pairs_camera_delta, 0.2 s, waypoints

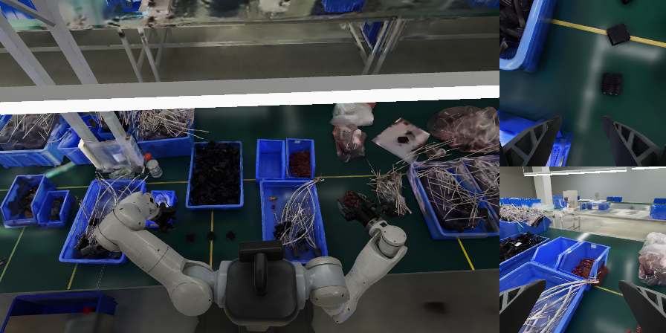R 421 140 1163, -41 -56 72, 90 -36 23, 82. L -367 275 1294, 32 49 81, 24 79 -57, 46. Camera 1321, -1 -56 -83

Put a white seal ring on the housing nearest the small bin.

L: position x=-29 y=-30 z=+5 rotation rx=-1.0 ry=-5.6 rz=+1.3 grip=-1
